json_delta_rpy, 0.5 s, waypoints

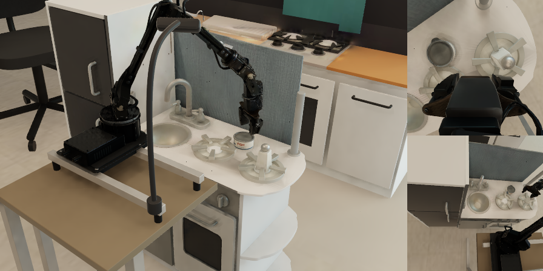R 288 -211 121, 8 -2 -100, -50 -86 -3, 55. Camera -673 -779 732, 69 52 -50, 60 -80 0

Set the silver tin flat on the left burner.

{"arm": {"position": {"x": 38.5, "y": 76.8, "z": -21.2}, "rotation": {"roll": 0.8, "pitch": 2.7, "yaw": -17.8}, "grip": 1.00}}
